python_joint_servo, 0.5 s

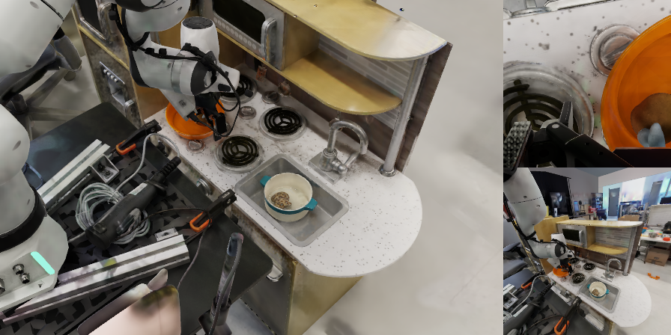R joints 17 62 3 -103 -16 165 37, 538 214 105, -1 -1 -100, 8 100 -1, 88. Camera 7 -624 1136, 40 49 -77, 78 -63 0
arm.servo_j([0.290, 1.086, 0.057, -1.800, -0.277, 2.875, 0.643])
arm.gripper.move(0.088)

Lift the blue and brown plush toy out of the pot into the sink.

arm.servo_j([0.290, 1.128, 0.041, -1.763, -0.443, 2.954, 0.431])
